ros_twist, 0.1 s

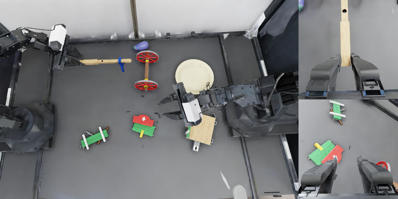R 9 -83 160, -1 86 -50, 87 26 42, 35. L 235 222 133, -8 -69 -72, -99 11 1, 16. Camera -162 -30 810, 31 -1 -95, -6 -100 -1

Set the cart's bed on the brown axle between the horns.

right_twist: {linear: {x: -0.097, y: -0.062, z: -0.023}, angular: {x: -0.27, y: -0.17, z: 0.31}}
right_gripper: {position: 0.036}
left_twist: {linear: {x: 0.000, y: 0.000, z: 0.000}, angular: {x: 0.00, y: 0.00, z: 0.00}}
left_gripper: {position: 0.000}
